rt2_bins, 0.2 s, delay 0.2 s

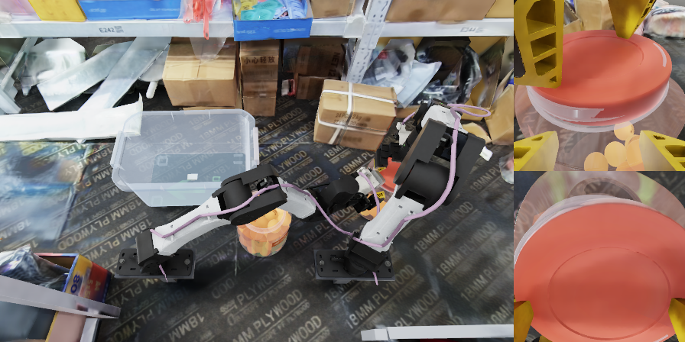R 266 -424 229, -2 0 -100, -16 -99 0, 93. L 231 -361 190, 44 -86 -24, -89 -46 -1, 55. Camera -197 -12 1011, 50 1 -86, 1 -100 0

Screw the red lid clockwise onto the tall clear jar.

0 128 128 128 126 128 86 1 128 128 128 128 128 128 104
